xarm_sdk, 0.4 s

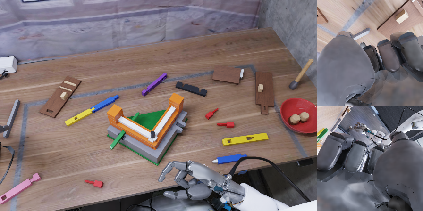R 237 29 209, -17 98 0, -97 -17 -17, 25, tips -31 -140 247, -30 -176 249, -8 -135 151, 11 -139 143, 32 -146 135. L 578 529 120, 39 -28 -88, 22 95 -20, 24, tips -21 150 239, -20 182 239, 0 141 147, 18 145 139, 35 150 128. Camera 48 86 883, 55 -12 -83, -21 -98 0
right.set_servo_cartesian([237.0, 29.0, 209.5, -90.1, 80.1, 9.9])
right.set_gripper_position(222)
right.move_thumb(-30.6, -140.2, 246.9)
right.move_index(-29.9, -175.5, 249.2)
right.move_middle(-8.2, -134.8, 151.3)
right.move_ring(11.0, -138.5, 142.9)
right.move_little(32.3, -146.0, 135.2)
left.set_servo_cartesian([578.2, 529.0, 120.4, -166.9, 25.9, 172.9])
left.set_gripper_position(218)
left.move_thumb(-20.9, 150.3, 239.2)
left.move_index(-20.3, 182.0, 239.5)
left.move_middle(0.2, 141.2, 146.5)
left.move_ring(17.9, 144.5, 138.5)
left.move_little(35.4, 150.0, 128.3)

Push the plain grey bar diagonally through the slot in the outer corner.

right.set_servo_cartesian([237.0, 29.1, 209.5, -89.9, 80.1, 10.1])
right.set_gripper_position(220)
right.move_thumb(-30.7, -140.0, 247.0)
right.move_index(-30.0, -176.0, 249.3)
right.move_middle(-8.3, -134.9, 151.3)
left.set_servo_cartesian([587.1, 559.6, 104.7, -175.1, 28.5, 173.5])
left.set_gripper_position(206)
